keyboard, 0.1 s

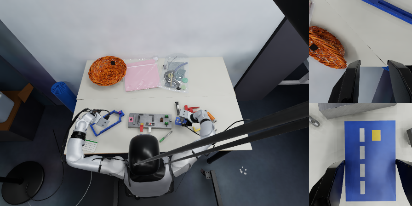R 172 997 419, -49 86 14, 24 -2 97, 53. L -357 873 424, -9 82 57, -59 42 -69, 28. Camera 1046, -1 87 49, 100 2 0

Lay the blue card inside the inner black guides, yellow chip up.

R> a15 r16 w2 q1 x13 L> x1
